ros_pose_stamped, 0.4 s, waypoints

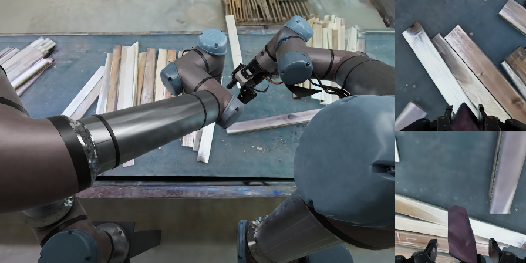R 530 -126 140, -8 49 -87, -99 -17 0, 72. L 491 -34 110, 0 0 -100, 69 72 0, 37. Camera 71 -3 767, 43 1 -90, 1 -100 -1
right_pose: {position: {x: 0.5298, y: -0.1259, z: 0.1400}, orientation: {x: -0.739, y: 0.622, z: 0.198, w: 0.167}}
right_gripper: {position: 0.0721}
left_pose: {position: {x: 0.4914, y: -0.0345, z: 0.1102}, orientation: {x: -0.373, y: -0.928, z: 0.002, w: 0.001}}
left_gripper: {position: 0.0370}

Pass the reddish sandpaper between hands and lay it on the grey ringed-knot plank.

right_pose: {position: {x: 0.5298, y: -0.1259, z: 0.1403}, orientation: {x: -0.739, y: 0.622, z: 0.197, w: 0.167}}
right_gripper: {position: 0.0722}
left_pose: {position: {x: 0.4905, y: -0.0388, z: 0.1102}, orientation: {x: -0.378, y: -0.926, z: 0.002, w: 0.001}}
left_gripper: {position: 0.0004}
